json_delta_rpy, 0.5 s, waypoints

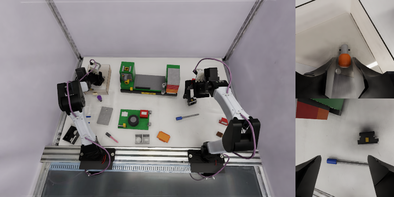R 321 -233 138, 47 33 -82, 25 -94 -24, 89. L 523 364 25, 80 -36 -47, -41 -91 0, 33. Camera -173 12 956, 50 1 -87, 2 -100 -1

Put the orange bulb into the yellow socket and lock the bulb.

{"right": {"rotation": {"roll": 0.0, "pitch": -0.1, "yaw": 0.0}}, "left": {"position": {"x": -2.7, "y": -2.5, "z": 45.6}, "rotation": {"roll": -0.1, "pitch": 0.5, "yaw": 0.1}, "grip": 0.00}}
